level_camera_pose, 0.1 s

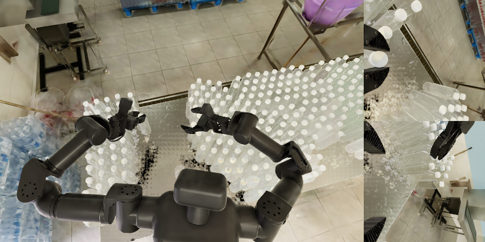R 27 923 493, -76 49 43, 49 0 87, 105. L -219 925 510, 31 70 65, 90 0 -43, 28. Camera 1196, 1 89 46, 100 -1 0
R507731373424549543549500587105 L445731378531570565590500457028

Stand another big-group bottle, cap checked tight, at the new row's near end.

R510730372425550543550500587105 L437736376528571565592501460014
